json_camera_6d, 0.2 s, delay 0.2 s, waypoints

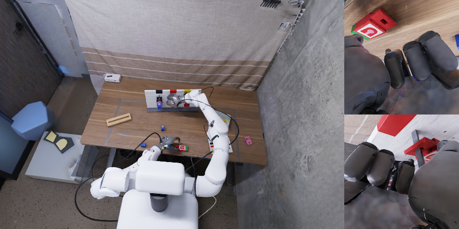R 7 -120 1524, -5 -23 97, 100 -3 4, 54, tips -27 -132 239, -25 -192 239, -4 -138 138, 19 -142 130, 32 -145 124. L 44 235 1430, 48 49 73, 6 -84 53, 52, tips -54 138 231, -52 198 232, -18 138 131, 4 142 127, 23 144 123. Camera 1394, 2 -54 -84
{"right": {"position": [0.007, -0.120, 1.524], "rotation": [-0.024, -0.974, -0.227, 0.999, -0.034, 0.040], "gripper": 0.054, "thumb": [-0.027, -0.132, 0.239], "index": [-0.025, -0.192, 0.239], "middle": [-0.004, -0.138, 0.138], "ring": [0.019, -0.142, 0.130], "little": [0.032, -0.145, 0.124]}, "left": {"position": [0.044, 0.235, 1.430], "rotation": [-0.875, 0.215, 0.434, 0.056, -0.845, 0.532], "gripper": 0.052, "thumb": [-0.054, 0.138, 0.231], "index": [-0.052, 0.198, 0.232], "middle": [-0.018, 0.138, 0.131], "ring": [0.004, 0.142, 0.127], "little": [0.023, 0.144, 0.123]}}

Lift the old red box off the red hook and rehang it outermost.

{"right": {"position": [0.011, -0.123, 1.540], "rotation": [-0.017, -0.972, -0.235, 0.999, -0.025, 0.032], "gripper": 0.053, "thumb": [-0.027, -0.132, 0.239], "index": [-0.024, -0.191, 0.239], "middle": [-0.004, -0.138, 0.138], "ring": [0.019, -0.142, 0.130], "little": [0.032, -0.145, 0.124]}, "left": {"position": [0.045, 0.236, 1.430], "rotation": [-0.879, 0.202, 0.432, 0.067, -0.845, 0.531], "gripper": 0.054, "thumb": [-0.053, 0.139, 0.231], "index": [-0.051, 0.196, 0.232], "middle": [-0.018, 0.138, 0.131], "ring": [0.004, 0.142, 0.127], "little": [0.023, 0.145, 0.123]}}
